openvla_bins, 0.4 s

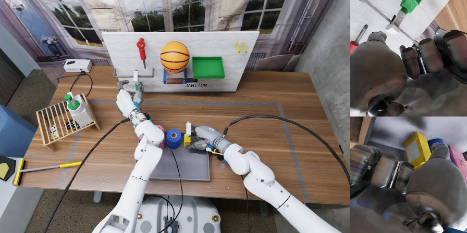R 62 109 877, -49 44 75, -6 85 -53, 58, tips -63 -126 237, -60 -194 238, -27 -138 139, -6 -140 136, 14 -147 129. L -185 -146 848, 16 -63 76, -99 -13 10, 37, tips -62 132 238, -61 179 239, -27 136 142, -7 138 139, 12 145 130. Camera 853, -1 -52 -85

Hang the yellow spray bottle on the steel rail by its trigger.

128 127 127 129 128 127 0 131 121 127 131 135 127 128 128 128 128 128 128 128 128 128 128 128 128 128 128 128 108 128 128 128 128 128 128 128 128 128 128 128 128 128 128 128
